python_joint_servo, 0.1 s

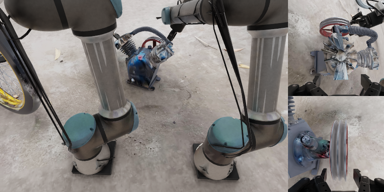R joints -73 -116 -89 -60 113 -231, 641 -75 158, -4 40 -92, 93 -32 -18, 62. L joints -60 -99 -98 -104 52 -119, 512 203 254, -4 -73 -68, -33 -63 70, 88. Camera -338 5 751, 69 4 -72, 4 -100 -2
right.servo_j([-1.267, -2.028, -1.552, -1.041, 1.977, -4.027])
right.gripper.move(0.062)
left.servo_j([-1.044, -1.724, -1.713, -1.807, 0.913, -2.076])
left.gripper.move(0.088)

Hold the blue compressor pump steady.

right.servo_j([-1.262, -2.031, -1.562, -1.029, 1.976, -4.023])
right.gripper.move(0.061)
left.servo_j([-1.049, -1.722, -1.724, -1.796, 0.910, -2.082])
